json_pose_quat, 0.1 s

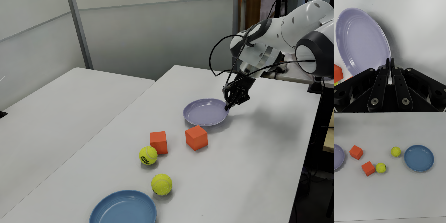R 609 -238 46, 32 37 -87, -57 -66 -49, 5. Camera 46 716 760, 58 -60 -55, -76 -65 -9
{"arm": {"position": [0.609, -0.238, 0.046], "rotation": [0.238, -0.907, 0.337, -0.089], "gripper": 0.005}}

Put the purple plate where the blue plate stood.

{"arm": {"position": [0.619, -0.238, 0.030], "rotation": [0.259, -0.902, 0.331, -0.094], "gripper": 0.000}}
